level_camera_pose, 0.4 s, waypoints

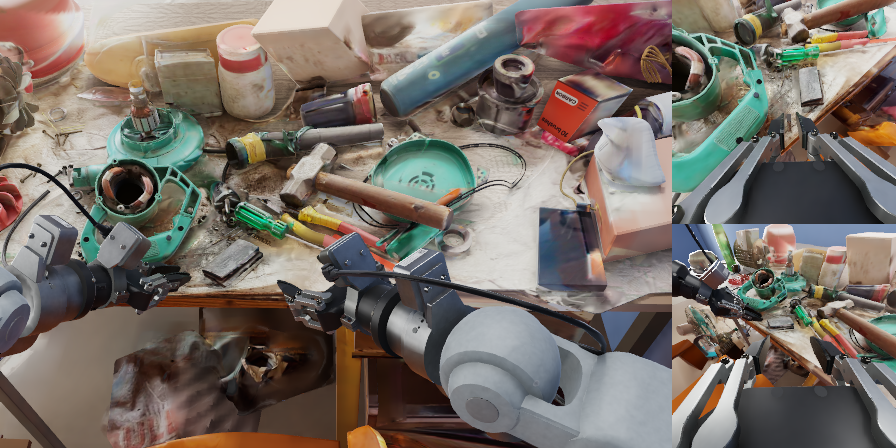R -39 616 443, -56 50 66, 76 0 65, 59. L -212 710 507, 45 67 59, 79 0 -61, 16. Camera 724, 0 77 64, 100 0 0
R490654361444550566576500565059 L447677377545567559579500439016

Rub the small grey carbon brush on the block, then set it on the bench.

R490654361444550566576500565060 L444665371545567559579500439036
